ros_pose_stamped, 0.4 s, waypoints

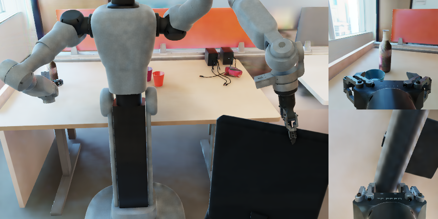R -558 -563 303, -6 -25 -97, 99 -16 -2, 51. L 297 458 153, 94 23 -23, 24 -97 1, 102. Camera -1460 -90 919, 87 -5 -48, -6 -100 0
right_pose: {position: {x: -0.5584, y: -0.5634, z: 0.3029}, orientation: {x: 0.753, y: 0.645, z: -0.104, w: 0.077}}
right_gripper: {position: 0.0505}
left_pose: {position: {x: 0.2975, y: 0.4582, z: 0.1525}, orientation: {x: -0.779, y: -0.096, z: -0.615, w: 0.073}}
left_gripper: {position: 0.1016}

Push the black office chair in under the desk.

right_pose: {position: {x: -0.4505, y: -0.6502, z: 0.3015}, orientation: {x: 0.621, y: 0.773, z: -0.084, w: 0.098}}
right_gripper: {position: 0.0108}
left_pose: {position: {x: 0.2975, y: 0.4581, z: 0.1525}, orientation: {x: -0.779, y: -0.096, z: -0.615, w: 0.073}}
